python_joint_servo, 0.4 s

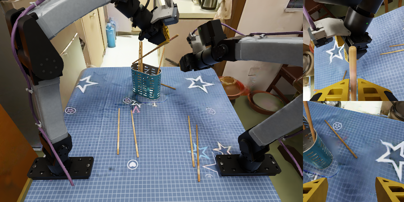R joints 28 73 54 -20 6 6, 341 -149 209, 73 27 -62, 33 -94 -2, 49. L joints -43 101 116 -63 26 57, 273 -41 343, 14 -73 -67, -91 17 -38, 5. Camera -319 21 582, 76 -2 -65, -2 -100 0
right.servo_j([0.483, 1.267, 0.935, -0.348, 0.106, 0.105])
right.gripper.move(0.049)
left.servo_j([-0.744, 1.765, 2.025, -1.107, 0.459, 0.993])
left.gripper.move(0.005)

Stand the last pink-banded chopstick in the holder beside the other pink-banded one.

left.servo_j([-0.634, 1.827, 2.127, -0.868, 0.525, 0.616])
left.gripper.move(0.000)
